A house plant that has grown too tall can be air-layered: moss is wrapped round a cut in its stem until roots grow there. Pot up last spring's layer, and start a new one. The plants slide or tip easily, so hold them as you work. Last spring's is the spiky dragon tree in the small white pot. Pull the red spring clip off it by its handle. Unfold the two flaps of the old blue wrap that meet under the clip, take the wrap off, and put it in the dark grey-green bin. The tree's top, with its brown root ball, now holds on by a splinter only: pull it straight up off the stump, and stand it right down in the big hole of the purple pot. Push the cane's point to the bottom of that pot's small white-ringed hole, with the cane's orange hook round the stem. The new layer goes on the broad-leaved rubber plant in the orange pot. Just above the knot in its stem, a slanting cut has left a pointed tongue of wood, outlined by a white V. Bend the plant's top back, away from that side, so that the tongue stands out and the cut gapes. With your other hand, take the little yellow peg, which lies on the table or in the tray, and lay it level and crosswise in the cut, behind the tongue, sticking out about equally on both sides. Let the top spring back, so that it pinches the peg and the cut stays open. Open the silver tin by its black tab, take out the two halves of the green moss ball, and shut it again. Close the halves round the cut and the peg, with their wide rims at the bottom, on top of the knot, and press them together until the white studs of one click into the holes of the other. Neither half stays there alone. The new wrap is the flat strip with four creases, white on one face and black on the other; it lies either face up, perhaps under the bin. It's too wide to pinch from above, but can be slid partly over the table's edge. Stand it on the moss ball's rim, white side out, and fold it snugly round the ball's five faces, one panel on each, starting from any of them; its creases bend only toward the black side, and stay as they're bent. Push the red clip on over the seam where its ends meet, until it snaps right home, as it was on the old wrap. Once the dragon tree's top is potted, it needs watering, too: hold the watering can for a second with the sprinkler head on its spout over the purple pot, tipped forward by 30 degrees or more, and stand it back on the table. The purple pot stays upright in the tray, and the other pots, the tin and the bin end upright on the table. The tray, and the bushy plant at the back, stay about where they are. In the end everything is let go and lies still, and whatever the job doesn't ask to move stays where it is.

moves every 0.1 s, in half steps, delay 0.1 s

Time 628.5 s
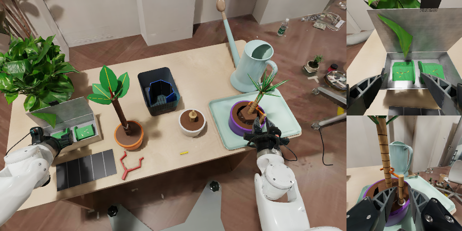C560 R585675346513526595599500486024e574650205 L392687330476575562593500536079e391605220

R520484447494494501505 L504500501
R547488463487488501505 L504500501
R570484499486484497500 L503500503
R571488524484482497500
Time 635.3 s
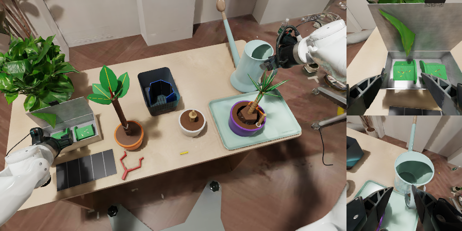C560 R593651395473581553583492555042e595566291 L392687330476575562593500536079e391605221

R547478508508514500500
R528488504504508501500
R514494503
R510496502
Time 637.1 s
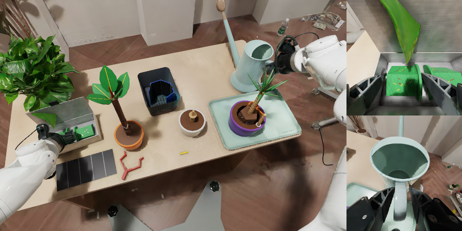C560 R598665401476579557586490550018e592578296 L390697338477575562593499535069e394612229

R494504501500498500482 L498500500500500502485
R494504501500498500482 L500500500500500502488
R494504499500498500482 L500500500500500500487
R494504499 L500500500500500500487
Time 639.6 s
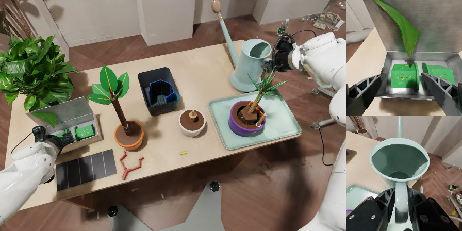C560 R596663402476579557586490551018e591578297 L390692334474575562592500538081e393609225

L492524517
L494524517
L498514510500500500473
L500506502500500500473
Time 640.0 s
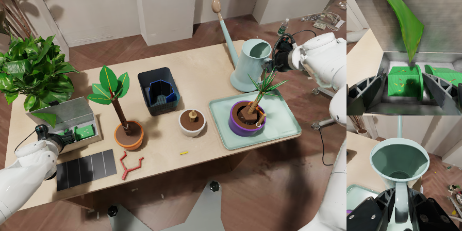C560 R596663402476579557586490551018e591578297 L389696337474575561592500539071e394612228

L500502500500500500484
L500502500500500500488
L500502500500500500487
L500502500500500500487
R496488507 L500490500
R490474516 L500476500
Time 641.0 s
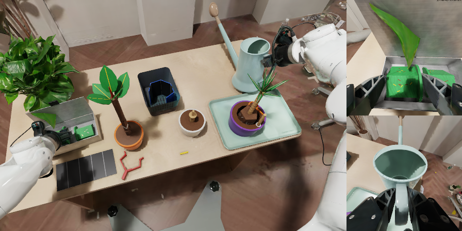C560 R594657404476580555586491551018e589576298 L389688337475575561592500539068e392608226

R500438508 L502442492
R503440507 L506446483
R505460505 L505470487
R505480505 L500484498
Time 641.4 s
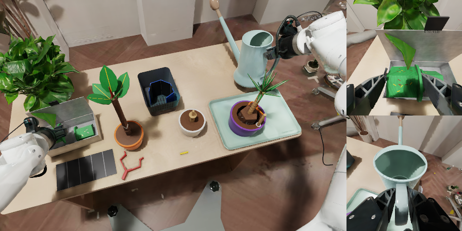C560 R594648405476579556585490551018e589572297 L390679335475575561592500539068e391605223

R503492503 L498496500
R505492505 L498496500
R505490507 L496496499
R505490507 L496496499
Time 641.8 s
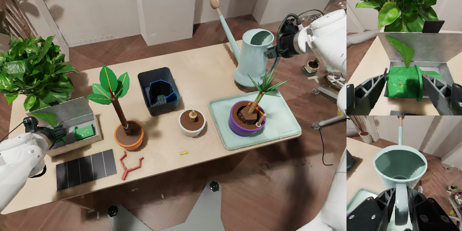C560 R594648404476579556586490551018e590572297 L390679335475575561592500538068e391604223

R503494505 L498496502
R502496502
R502496502
hold
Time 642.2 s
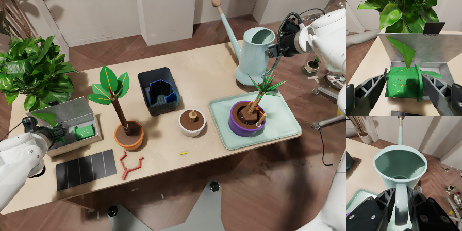C560 R595647405476579557586490550018e590571296 L390678335474575561592500539068e391604222

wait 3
R514498483498498500490 L521500478
R528496463496496499490 L540498456
R539496451496496499490 L552502442
R525498471 L533506460
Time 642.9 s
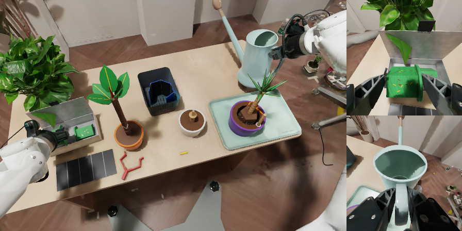C560 R599647399475580554584490553018e593568294 L396677329474574562592500539068e390602219

R522496472498498500490 L538508465498504500490
R527496461497496497490 L548508459500506500490
R539496451495496497490 L564510450498508500490
R523496470 L538508467
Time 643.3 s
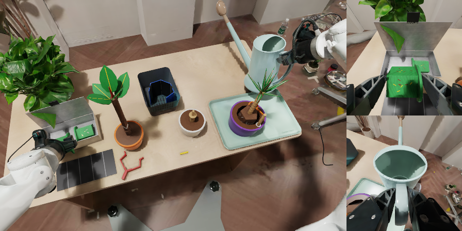C560 R605646392475582552583490555018e597565289 L405678321476574562593500536068e390601216

R520496472 L542508474500506500490
R527498461496496499490 L551510470500508500490
R539498451494496499490 L572516460498512500490
R522498472 L542510474500506500490
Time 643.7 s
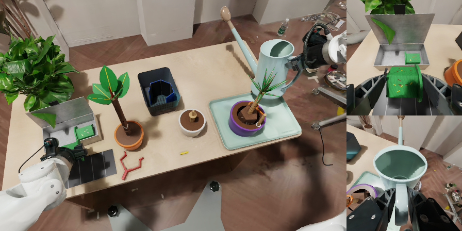C560 R610645385475583549581490558018e601562285 L415678317479574564595500531068e390600214

R520496472498498500490 L544512475498506500490
R527498461497496497490 L553512471500508500490
R537498451 L575516465498512498490
R521498470 L546512475498508500490
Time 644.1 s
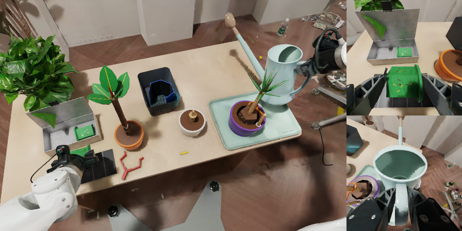C560 R616645378476584548580490559018e604560281 L425680311482574565596500526068e390602214

R519496471498498500490 L548510478500508500490
R527498461496494499490 L557510473500510500490
R537498451494496499490 L577516466498512498490
R523500470 L548510478498506498490
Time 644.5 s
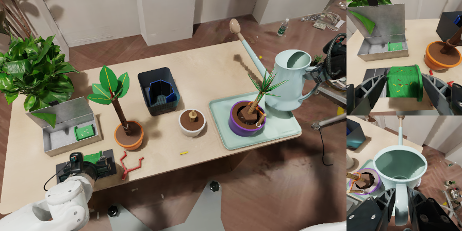C560 R622644371475586545578490562018e607558276 L435681307485573567598501521068e390605216

R520498472498498500490 L551512482498506498490
R525498460496496499490 L560510486500508500490
R537500451495496497490 L582514481498510498490
R520498472 L550510486498506500490
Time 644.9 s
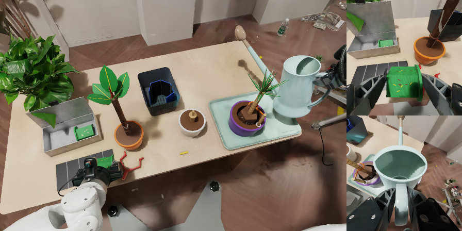C560 R627643364475587543576490564018e609557272 L446683305489573567599500516068e392610220

R520498472498498500490 L552510495498504500490
R525498460496496499490 L561510503498504500490
R538500449495496497490 L581512503498508498490
R521498470 L547508500
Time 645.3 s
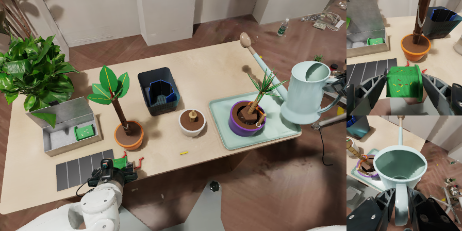C560 R633642357475588540574491566018e611556269 L457684306491573567599500513068e396618226

R520498472498498500490 L548510504
R525498462496496499490 L558510515
R535500450494498499490 L578510519498504498490
R523500470 L547508510
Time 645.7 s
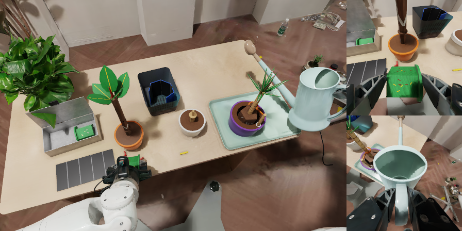C560 R638642350475589538573491568018e612555265 L469685308492574567599500512068e403626234

R523498470497498497490 L542508513
R529498461497496497490 L555510522
R539496451495496497490 L574510528498502500490
R524496473 L541508517
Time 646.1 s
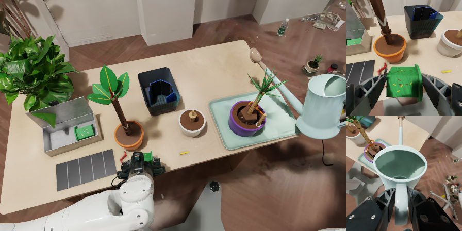C560 R643641343475590535571492570018e613554263 L479686312492574567599500511068e411632241

R525498471497500497490 L533508528e535522520
R529498459497498497490 L537510545e545524528
R538498449495496497490 L550510554
R537494453497496497490 L533512563
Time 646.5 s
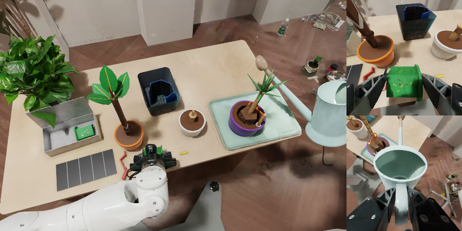C560 R648641336476591533569492572018e614553260 L487688320493574566599500511068e419636248

R541496454497498497490 L524512571498498500490
R536498455494498499490 L512512568
R525498471 L509506545500496498490
R522498474497498497490 L505514526
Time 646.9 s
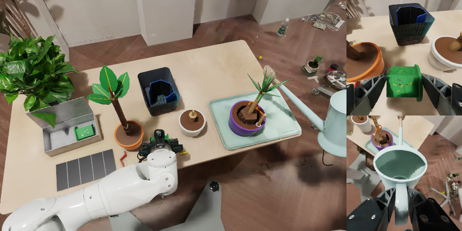C560 R655639329476592530567493574018e615554258 L490690332492575566599500513068e426637254

R523500470 L506518518
R523500468 L504518517
R520500474496500499490 L503514513
R515500479 L504512509
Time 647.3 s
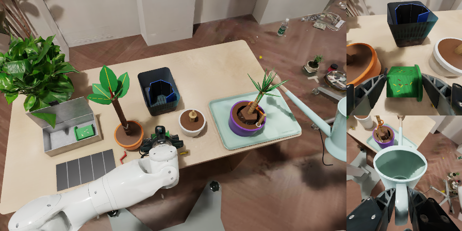C560 R659639324477593529566493575018e616554257 L491693335492575566599499513068e428638255

R514502483498498498490 L503510507
R509502486 L503508507
R506502491 L503512503
R503500495 L504516501
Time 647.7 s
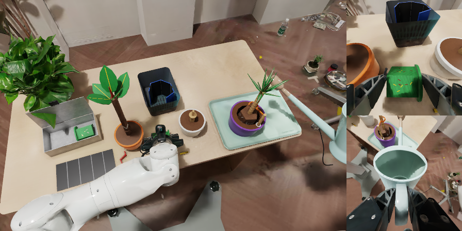C560 R661639321477593528565493576018e616554256 L491694337492575566599499513068e429638256

R501502496 L503518497
R501502496 L501514496
L503510497
L503506497
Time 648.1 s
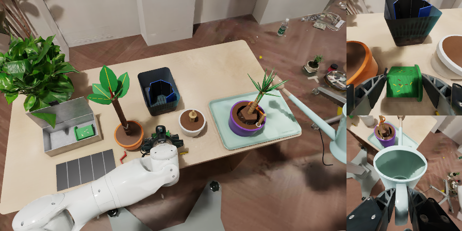C560 R661639321477593528565493576018e616554256 L491696337492575566599499513068e429638256

L503504497
L505504497
L505504497
L503502497
hold
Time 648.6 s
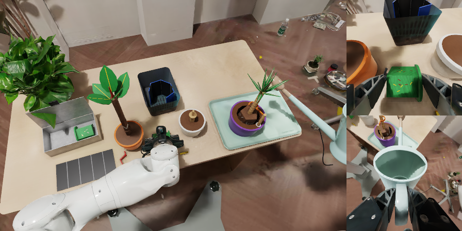C560 R661639321477593528565493576018e616554256 L491697336492575566599499513068e430638256

hold
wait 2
R490490508495496495490 L498500500500500500515
R480480518492490490490 L498500500500500500515
R477476522494486490490 L499476484502500500512
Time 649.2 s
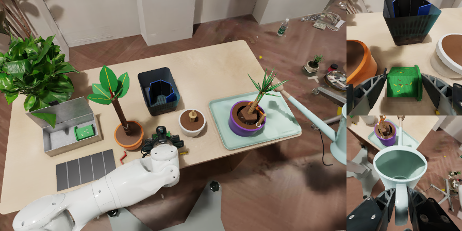C560 R659637322479595525563494578018e614552257 L491697336492575566599499513080e429638255

R480480518496488491490 L501452467
R483486513493490492490 L505440460502504498500
R480480518494488490490 L487438466511514494494
R477478520492488488490 L469438475518524492494
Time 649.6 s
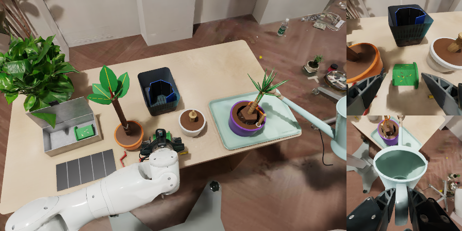C560 R655634326483597520556493582018e611549260 L491686330496572569600497509080e423636252

R485484513495492493490 L471466483511516494495
R485484513493490492490 L472468488513516495492
R481482514492488490490 L468460487520522492493
R484484515496492491490 L450456483522526493489
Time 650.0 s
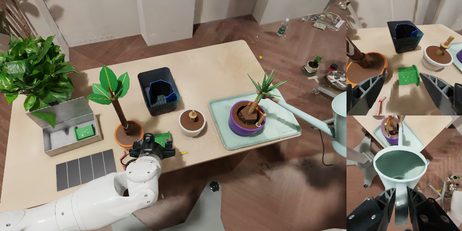C560 R651630329488598514550493586018e607546263 L485678327510563577599492493070e409628242

R495494505 L455456482522528493492
L450456483522526493478
L452456484522526493482
L449456489522526493490
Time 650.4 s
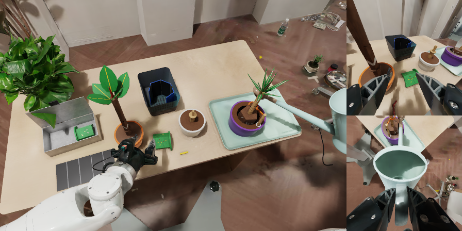C560 R651629330489598514549493587018e605545264 L477669323531548582595488471046e396615228

L449456491522524493500
L445458498522524494500
L446458503522526494500
L442454514524524495500
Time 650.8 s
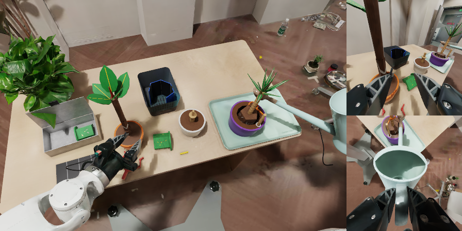C560 R651629329490599514549493587018e605545264 L469660321551532580586488450046e390604217

L440454520523524497500
L443458525521524496500
L449464526517518498500
L458472526515514499500
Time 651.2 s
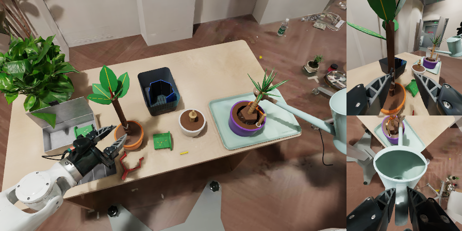C560 R651629329490599514549493587018e605545264 L459652324565519573575493435046e389600214

L476482517508508500500
L482484515506506499500
L485482511509508498500
L480482516509508498500
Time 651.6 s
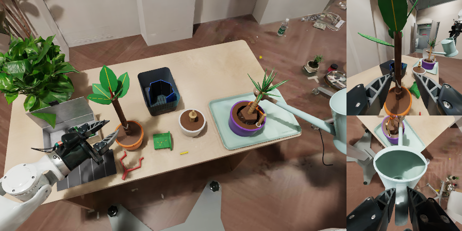C560 R651629329490599514549493587018e605545264 L455648326570514570571496429046e389600215

L485486513507506497500
L487484514506504499500
L490486510506504499500
L489484512506506499500
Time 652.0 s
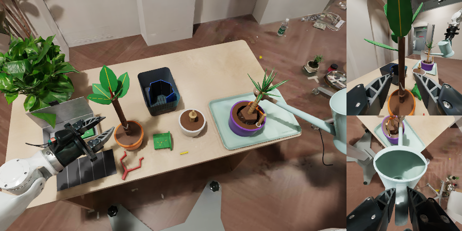C560 R651629329490599514549493587018e605545264 L453646328573511567568498426046e390601216

L490488510504506499500
L490488510
L495494505
L499494504
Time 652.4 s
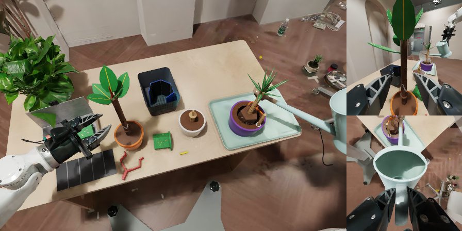C560 R651629329490599514549493587018e605545264 L451645329575510565566499424046e390601217

L501496504
L501496504
L501496504
L500496502
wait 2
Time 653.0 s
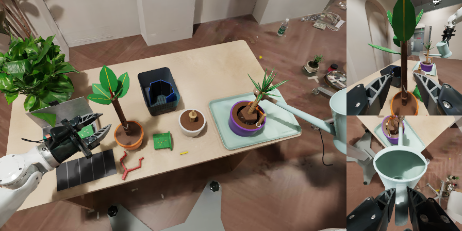C560 R651629329490599514549493587018e607546263 L451645329575510565566500424046e390601217

hold
R517516487506508510490
R535532473510518519490
R542542468513524523490
R536542477517524524490
R501530515515518518490
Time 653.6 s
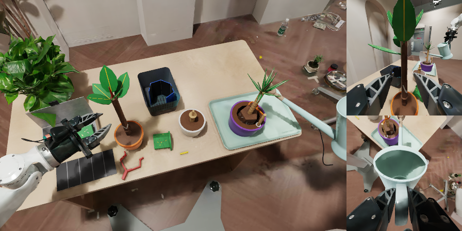C560 R658637324479595524562494579018e612551260 L451645329575510565566500424046e390601217

R469520547512512513490
R454508562510508508490
R453510555507506508490
R451510557505506505490
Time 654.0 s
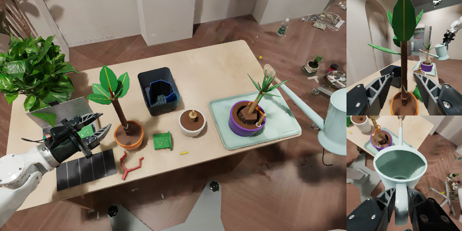C560 R653640333476592531568494573018e614554260 L451645329575510565566500424046e390601217

R447506564507504506490
R463502537
R465502539503502503490
R460504551503506503490
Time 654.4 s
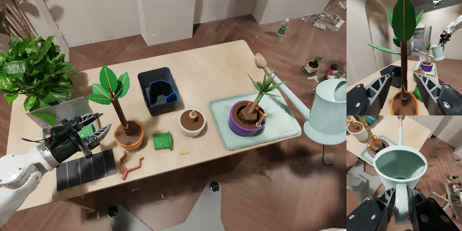C560 R646642341475591534571493570018e613555264 L451645329575510565566500424046e390601217

R445504566507504506490
R465504539
R463504537503502505490
R458506550503506505490
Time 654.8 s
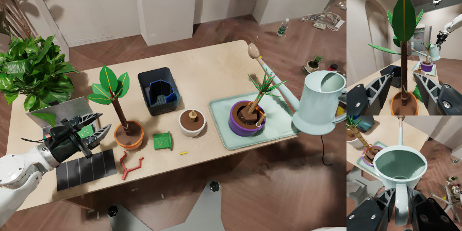C560 R639643350474589537573493568018e612556267 L451645329575510565566500424046e390601217

R445502566507504506490
R467500540
R467502540503502503490
R460504553505506503490
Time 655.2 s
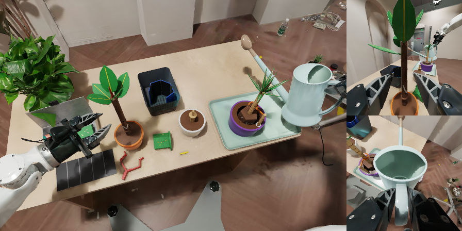C560 R632644359473588540576493565018e610558271 L451645329575510565566500424046e390601217

R447502566507506506490
R465502539
R467504540503502503490
R460504551505504503490
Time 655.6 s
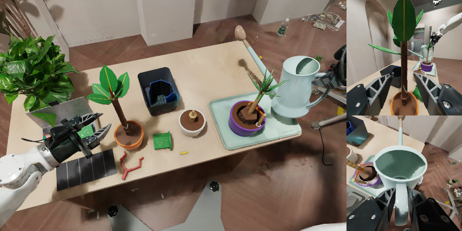C560 R625645368473586543578494562018e608560276 L451645329575510565566500424046e390601217

R445502564507504506490
R465502539
R467504540503502503490
R460504553505506503490
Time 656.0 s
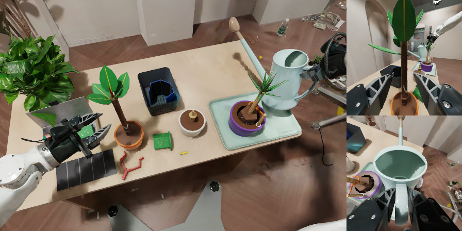C560 R618647377472584546580494559018e605562281 L451645329575510565566500424046e390601217

R445502566507504506490
R463502539
R467506538503502503490
R460504551505506503490
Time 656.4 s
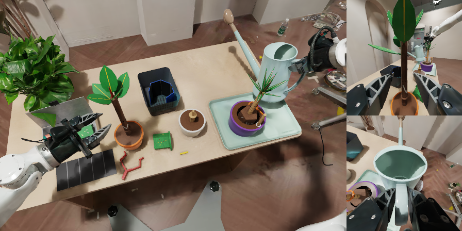C560 R611648386472582549583494556018e600565287 L451645329575510565566500424046e390601217

R445502566507506504490
R462502541
R465504539503502503490
R460504551505504505490
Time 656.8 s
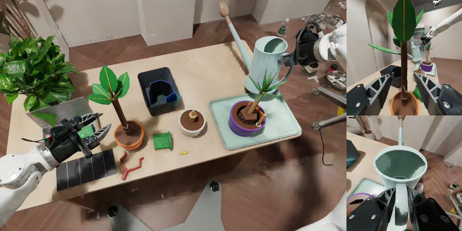C560 R604649395473581553585494553018e595570292 L451645329575510565566500424046e390601217

R445502566507504506490
R462504541
R468518532505502503490
R465528537507504506490
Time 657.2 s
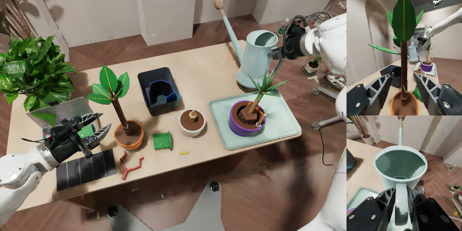C560 R597650404472578556586495550018e590576297 L451645329575510565566500424046e390601217

R470538526507502506490
R482544506505500503490
R497538493505500503490
R497528493505500505490
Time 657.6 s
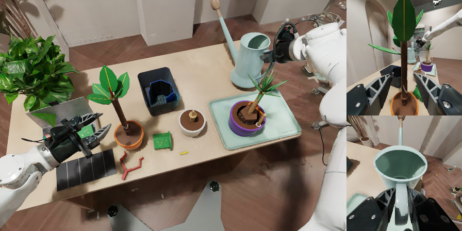C560 R593658407471575559587494549018e589581299 L451645329575510565566500424045e390601217

R501518496505500507490
R501514496507500506490
R504512491509502506490
R505514487508502508490
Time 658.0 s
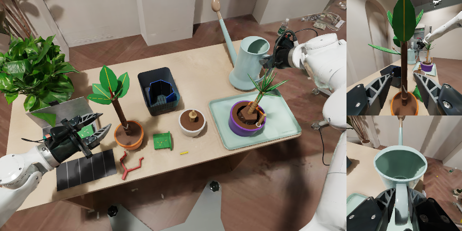C560 R594661406469572563587494549018e592582297 L451645329575510565566500424045e390601217

R506514483508500508490
R506514483508500508490
R503508488505500505522
R499504494500500502522
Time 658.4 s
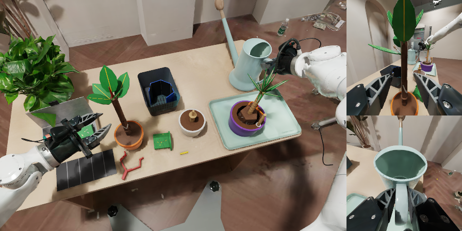C560 R596663404467566567587495549020e595582295 L451645329575510565566500424045e390601217

R497502497500500502519
R497502497
R498502498
R498504498
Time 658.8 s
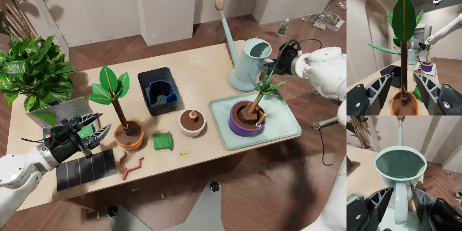C560 R596663403466566567587496549039e597580294 L451645329575510565566500424045e390601217

hold
R508462481
R518420463
R502388482492506498500
R474384505483508494500
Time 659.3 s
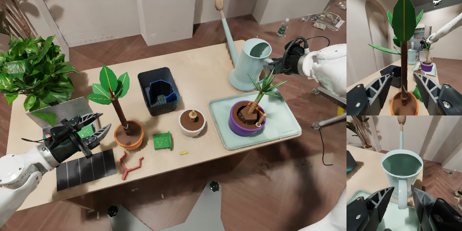C560 R598653398468570564588498547039e597572291 L451645329575510565566500424045e390601217

R443394527475508491500
R433408535472510488500
R416422521474506488500
R402434501476500489500
